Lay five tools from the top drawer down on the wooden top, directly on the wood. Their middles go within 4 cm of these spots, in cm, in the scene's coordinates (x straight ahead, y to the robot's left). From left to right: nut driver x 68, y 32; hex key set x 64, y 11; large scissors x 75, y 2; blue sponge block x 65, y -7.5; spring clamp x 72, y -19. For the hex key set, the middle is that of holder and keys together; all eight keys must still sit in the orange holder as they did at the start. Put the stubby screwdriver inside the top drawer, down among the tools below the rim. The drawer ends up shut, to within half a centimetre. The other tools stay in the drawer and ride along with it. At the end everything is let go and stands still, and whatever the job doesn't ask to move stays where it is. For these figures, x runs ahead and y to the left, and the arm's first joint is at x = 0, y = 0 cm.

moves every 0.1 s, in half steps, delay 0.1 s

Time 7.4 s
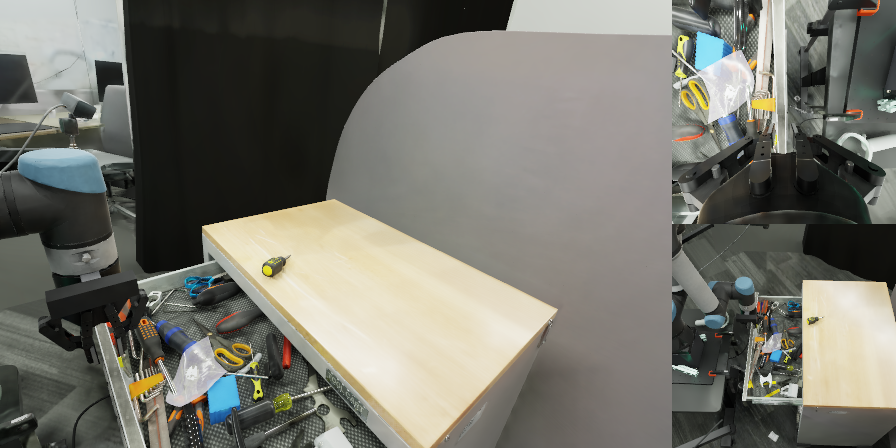C524 R420609346500600500424500436024

R503498503
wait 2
R513500515
R545502557500494500500
R581504611500490500500
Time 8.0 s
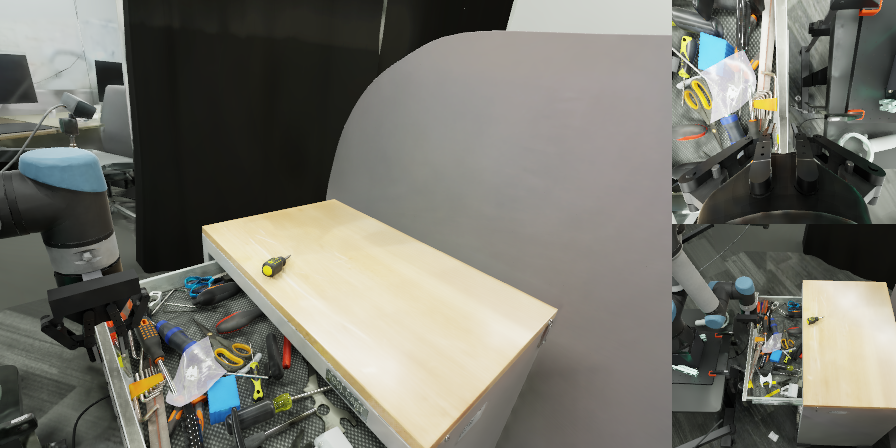C524 R423608349500600500424500435024

R601508656500484500500
R598510669499486501500
R579510655499486501500
R548508608499492501500
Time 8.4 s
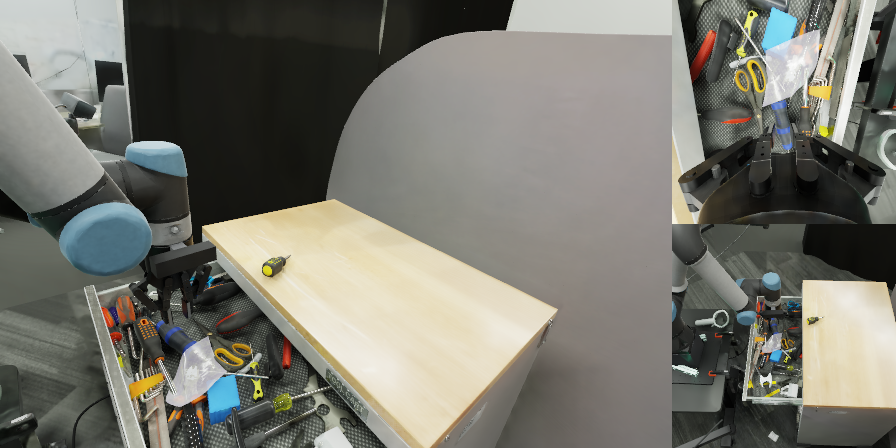C524 R441609378500600500430500429024

R520506553
R502506513
R497504500
R497504500
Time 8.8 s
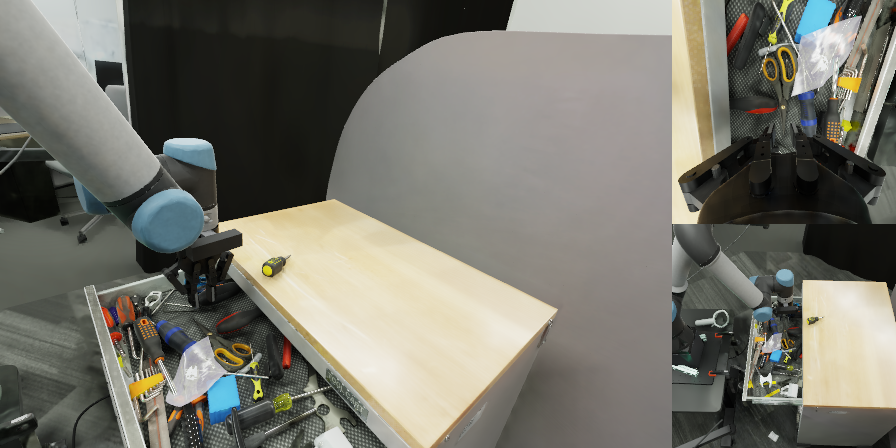C524 R444610384500600500431500428024

R497504500
R497504500
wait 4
R500512500
R500524500
R500534500
